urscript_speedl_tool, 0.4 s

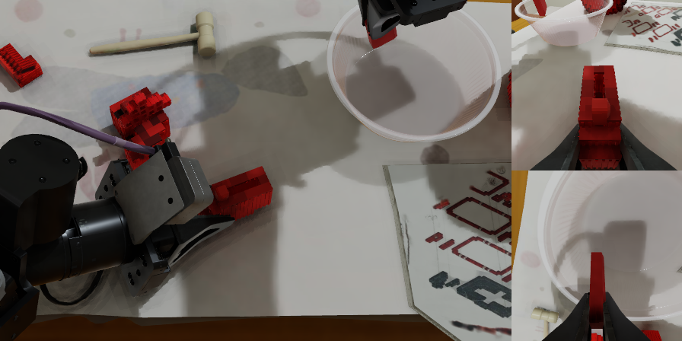R 138 615 444, -13 99 -2, 42 4 -91, 7. L -10 673 279, 85 37 38, 39 2 -92, 24. Camera 699, 4 90 43, 100 -4 0

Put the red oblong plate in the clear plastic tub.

speedl(in_tool([0.005, 0.000, 0.024, 0.00, 0.00, 0.00]), a=5) # right
rq_move(199) # right
speedl(in_tool([0.000, 0.000, 0.000, 0.00, 0.00, 0.00]), a=5) # left
rq_move(255) # left
